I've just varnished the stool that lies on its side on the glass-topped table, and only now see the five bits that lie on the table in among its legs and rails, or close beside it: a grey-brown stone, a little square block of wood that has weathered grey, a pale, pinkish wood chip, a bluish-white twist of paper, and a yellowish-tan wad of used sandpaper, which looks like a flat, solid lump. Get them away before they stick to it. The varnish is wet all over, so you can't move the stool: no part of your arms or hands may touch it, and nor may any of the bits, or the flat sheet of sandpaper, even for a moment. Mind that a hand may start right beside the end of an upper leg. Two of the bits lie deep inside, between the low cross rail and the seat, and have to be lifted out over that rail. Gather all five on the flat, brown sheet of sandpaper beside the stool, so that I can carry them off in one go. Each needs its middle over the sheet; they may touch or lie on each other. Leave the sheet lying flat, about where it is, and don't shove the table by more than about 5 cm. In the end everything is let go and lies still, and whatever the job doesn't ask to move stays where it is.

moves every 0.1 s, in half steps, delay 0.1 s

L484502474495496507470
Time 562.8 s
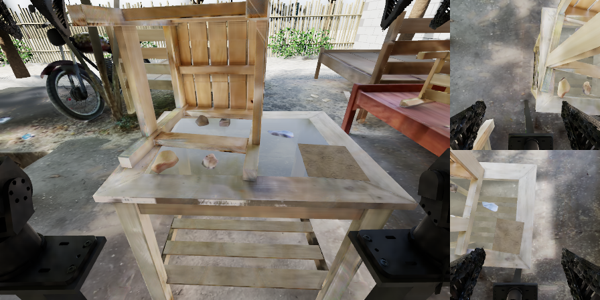C531 R586504363503589546600497499094 L409502366504589545600496500094

L465504449492494513470
L459504436490492516485
L472494413495492521500
L488480403500492524500
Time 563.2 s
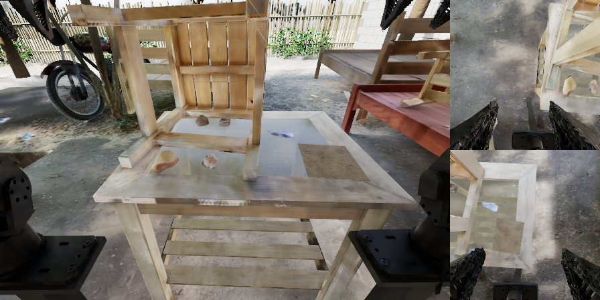C531 R586504363503589546600497499094 L405502361497590544600501504064

L496476403502494522500
L525482417509496517500
L552494435510500511500
L547504454507498505500
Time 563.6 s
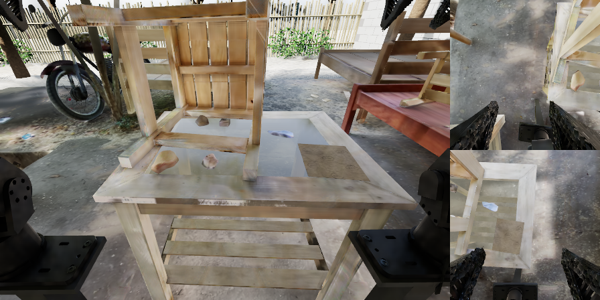C531 R586504363503589546600497499094 L409498349490586550599511501064

L546502474510496498500
L551504488513496494500
L541504493511496494500
L546502495513496490500
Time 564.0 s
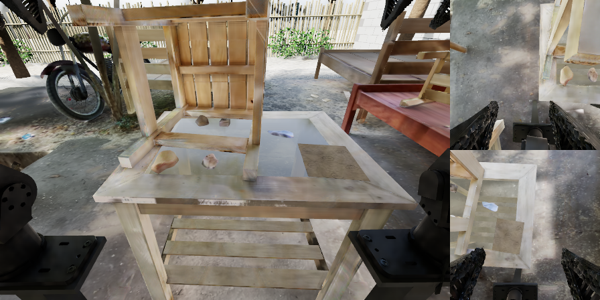C531 R586504363503589546600497499094 L421499346496585553599509493064

L551500500516496489500
L547500501515500490500
L548504506513498490500
L550508510513496490500
